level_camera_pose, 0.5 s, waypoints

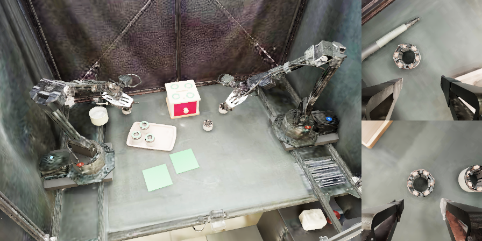R 244 976 957, -29 91 30, 69 -2 72, 52. L -271 965 927, 17 93 33, 89 0 -45, 53. Camera 1040, 0 75 66, 100 0 0
R561744489471591530569498572052 L432741482517593533589500455053

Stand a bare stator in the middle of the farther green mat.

R561744489470591530569499572053 L429742485512592536595500467053
